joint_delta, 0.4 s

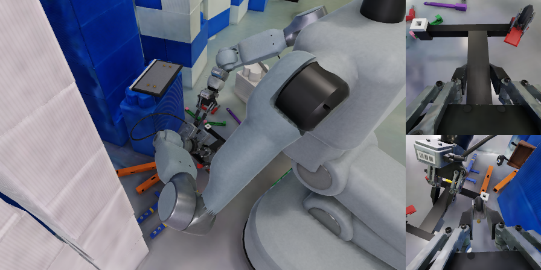R joints -3 65 -63 61 27 14 -51, 464 56 198, -16 72 -68, 92 36 16, 22. L joints 49 -53 11 -77 1 -1 57, 365 67 104, 0 -71 -71, -100 0 -1, 34. Camera -143 566 1000, 50 -44 -75, -66 -75 0

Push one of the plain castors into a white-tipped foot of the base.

R421523572504554431571478 L500500500500500500500466
